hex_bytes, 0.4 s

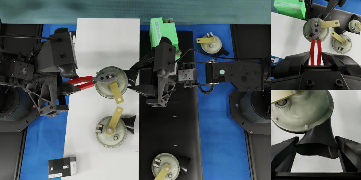R -10 538 193, -88 46 10, 11 0 99, 47. L -144 476 158, 47 87 11, 25 -1 -97, 27. Camera 811, 0 96 28, 100 0 0

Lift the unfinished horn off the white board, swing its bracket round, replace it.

7FB803800800800800F5A81087F8018C18006C5FFF
